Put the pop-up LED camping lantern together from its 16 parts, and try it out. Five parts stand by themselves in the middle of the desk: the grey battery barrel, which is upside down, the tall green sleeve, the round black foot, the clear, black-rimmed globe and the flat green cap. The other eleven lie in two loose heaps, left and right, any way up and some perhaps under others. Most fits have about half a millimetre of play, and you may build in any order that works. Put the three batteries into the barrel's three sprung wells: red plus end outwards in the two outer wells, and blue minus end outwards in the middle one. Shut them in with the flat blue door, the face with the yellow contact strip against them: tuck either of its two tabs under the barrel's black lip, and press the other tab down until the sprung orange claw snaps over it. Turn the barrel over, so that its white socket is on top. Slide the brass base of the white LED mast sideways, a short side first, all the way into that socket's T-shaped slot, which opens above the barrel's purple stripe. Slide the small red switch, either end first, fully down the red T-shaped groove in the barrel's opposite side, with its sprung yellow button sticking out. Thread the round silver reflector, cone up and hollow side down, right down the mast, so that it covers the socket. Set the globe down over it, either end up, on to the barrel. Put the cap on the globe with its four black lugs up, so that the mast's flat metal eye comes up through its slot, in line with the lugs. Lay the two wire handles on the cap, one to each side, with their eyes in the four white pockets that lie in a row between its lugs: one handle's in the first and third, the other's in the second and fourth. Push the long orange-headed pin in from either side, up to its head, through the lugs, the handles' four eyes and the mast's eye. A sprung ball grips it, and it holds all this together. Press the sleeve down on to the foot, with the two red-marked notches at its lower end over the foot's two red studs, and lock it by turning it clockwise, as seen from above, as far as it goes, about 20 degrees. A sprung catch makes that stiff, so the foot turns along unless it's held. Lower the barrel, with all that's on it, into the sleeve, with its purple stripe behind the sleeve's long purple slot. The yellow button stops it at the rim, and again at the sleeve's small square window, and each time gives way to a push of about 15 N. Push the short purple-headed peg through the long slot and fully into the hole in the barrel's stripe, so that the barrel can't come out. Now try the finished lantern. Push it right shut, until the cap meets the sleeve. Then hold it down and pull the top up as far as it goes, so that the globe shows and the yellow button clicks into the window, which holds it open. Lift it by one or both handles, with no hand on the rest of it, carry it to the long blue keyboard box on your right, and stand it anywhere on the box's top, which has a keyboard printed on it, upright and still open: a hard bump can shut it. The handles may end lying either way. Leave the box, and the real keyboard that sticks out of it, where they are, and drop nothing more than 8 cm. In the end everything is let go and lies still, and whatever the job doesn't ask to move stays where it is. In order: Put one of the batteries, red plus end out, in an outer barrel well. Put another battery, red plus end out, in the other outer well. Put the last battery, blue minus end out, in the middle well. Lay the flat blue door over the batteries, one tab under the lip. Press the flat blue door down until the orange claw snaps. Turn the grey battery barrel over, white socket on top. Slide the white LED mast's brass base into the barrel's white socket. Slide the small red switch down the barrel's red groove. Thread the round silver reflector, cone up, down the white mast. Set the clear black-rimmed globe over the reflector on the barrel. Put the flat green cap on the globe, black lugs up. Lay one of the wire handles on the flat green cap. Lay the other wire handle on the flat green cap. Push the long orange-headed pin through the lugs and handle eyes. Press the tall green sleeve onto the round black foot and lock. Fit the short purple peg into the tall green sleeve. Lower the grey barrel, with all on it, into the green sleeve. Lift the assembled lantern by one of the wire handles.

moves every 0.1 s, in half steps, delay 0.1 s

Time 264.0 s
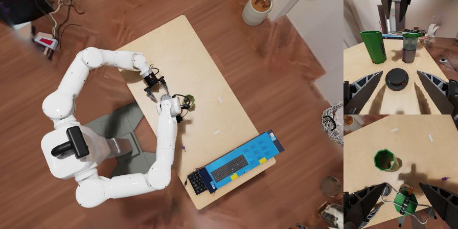C581 R513810304523597511523506403082e491743219 L487838330557541428422500438082e398756356

R521496515505468489500e503482490 L505536507506496505500
R525494513504466488500 L500512500
R521496513504466491500
R521496515504466491500
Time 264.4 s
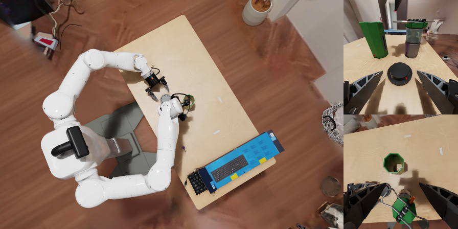C581 R516810308525595521546507412082e491741217 L488843331557545431423500436082e399758355

R522496513505468489500
R522496513505468489500
R522496513504468491500
R521496515504468491500
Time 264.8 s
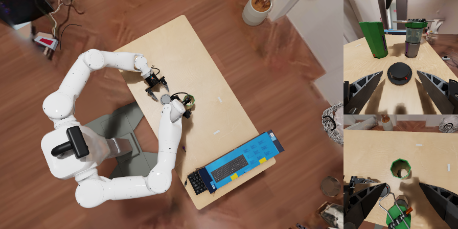C581 R519809312525592531568507427082e491741215 L488843331557545431423500436082e399758355

R524496514505468489500
R525498513505468489500
R523500512504468491500
R523500512503468490500
